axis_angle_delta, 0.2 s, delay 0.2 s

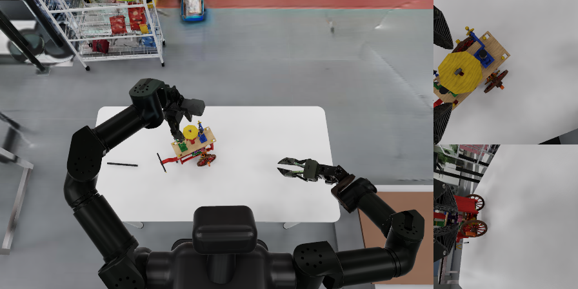R 412 -253 152, 29 82 -49, -96 25 -15, 17. L 514 138 294, -8 -22 -97, -96 29 2, 71. Camera 29 1 1346, 37 1 -93, 1 -100 -1

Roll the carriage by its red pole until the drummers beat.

right position: 0.0 0.0 0.0; gripper: 1.7
left position: 0.4 0.2 1.8; rotation: -0.42 -0.90 0.12 0.5; gripper: 7.2
